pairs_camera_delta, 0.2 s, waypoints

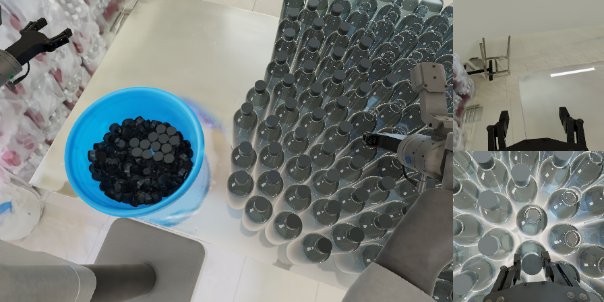R 317 -31 613, 5 -19 98, 100 5 -4, 29. L -435 -313 735, 42 -75 51, 90 40 -17, 72. Camera 799, -1 -36 -93

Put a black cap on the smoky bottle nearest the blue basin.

R: position x=+1 y=+0 z=+4 rotation rx=-2.5 ry=+0.1 rz=+0.0 grip=-15
